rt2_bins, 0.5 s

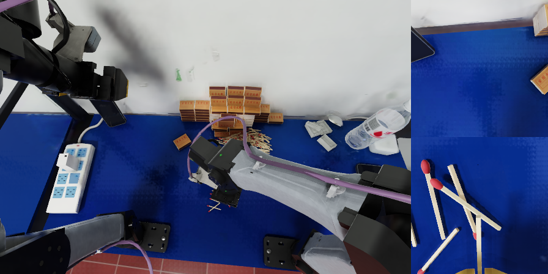R 142 -30 29, -2 -4 -100, 96 -28 -1, 0. L 277 270 303, 47 -2 -88, -3 -100 0, 93. Camera 19 -5 628, 44 9 -89, 11 -99 -5

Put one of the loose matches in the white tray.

0 133 132 134 120 132 56 255 128 128 128 128 128 128 0
